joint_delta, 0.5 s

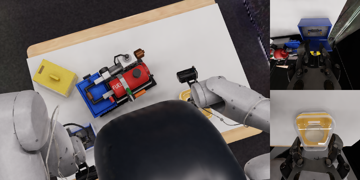R joints -74 -38 44 -109 -38 42 72, 254 -254 41, -1 0 -100, 3 -100 0, 98. L joints -39 -96 80 -133 73 0 -24, 242 201 156, 18 2 -98, -13 99 0, 27. Camera 140 21 1270, 19 -6 -98, -29 -96 0

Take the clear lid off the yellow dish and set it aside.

R512526507454505519533484 L520502524586520492571501
